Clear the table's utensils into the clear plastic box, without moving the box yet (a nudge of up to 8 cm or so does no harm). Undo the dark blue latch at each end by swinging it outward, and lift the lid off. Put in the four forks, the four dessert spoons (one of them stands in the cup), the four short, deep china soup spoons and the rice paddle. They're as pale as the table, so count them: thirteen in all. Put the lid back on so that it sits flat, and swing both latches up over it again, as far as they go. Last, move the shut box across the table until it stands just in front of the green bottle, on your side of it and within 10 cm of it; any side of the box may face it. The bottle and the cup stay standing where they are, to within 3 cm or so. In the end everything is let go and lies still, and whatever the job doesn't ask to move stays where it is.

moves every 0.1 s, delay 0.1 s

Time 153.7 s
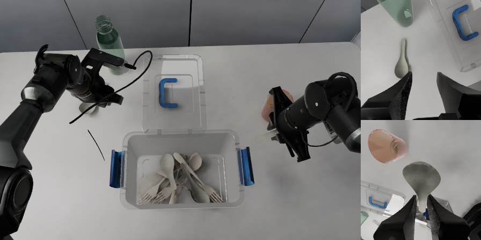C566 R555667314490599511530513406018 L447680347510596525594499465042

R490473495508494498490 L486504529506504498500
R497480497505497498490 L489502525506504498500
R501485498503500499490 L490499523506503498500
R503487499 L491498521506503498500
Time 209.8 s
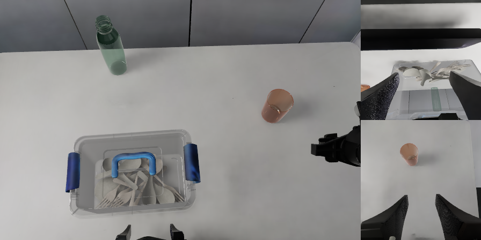C566 R583652305500588547600499502050 L482690264497581559400502492090

hold
hold
hold
L499509507
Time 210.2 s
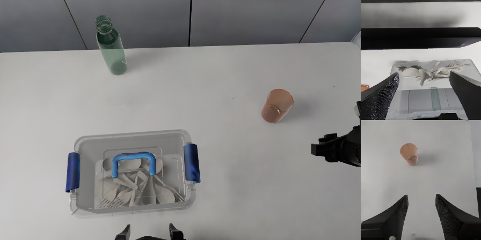C566 R583652305500588547600499502050 L481690264496580560400501492090

L499517515
L500524521
L502527523
L502520520
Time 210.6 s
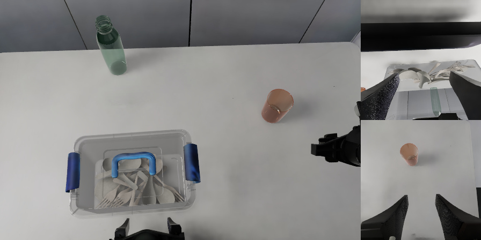C566 R583652305500588547600499502050 L480695269495579561400499492090

L502512516
L504505520499497499500
L504503524499494499500
L506501531499491499500
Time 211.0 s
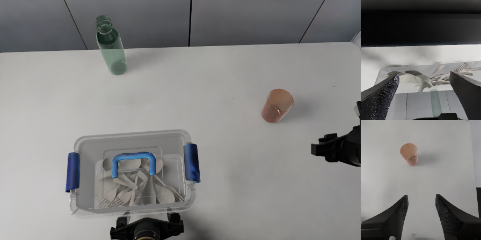C566 R583652305500588547600499502050 L479699275494580560400500490090

L506499537500488498500
L505499540500487499500
L503499540500486499500
L499499540500488499500
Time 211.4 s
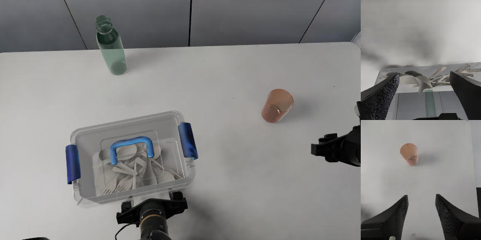C566 R583652305500588547600499502050 L481700286487580559403501477090

L494498539500489499500
L490498539500493500500
L488498539500497500500
L488498539
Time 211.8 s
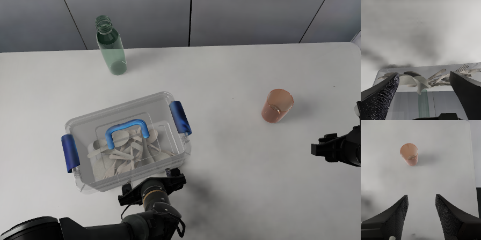C566 R583652305500588547600499502050 L478700298480580557406500467090

L489498539
L490498540
L490497540
L490497541
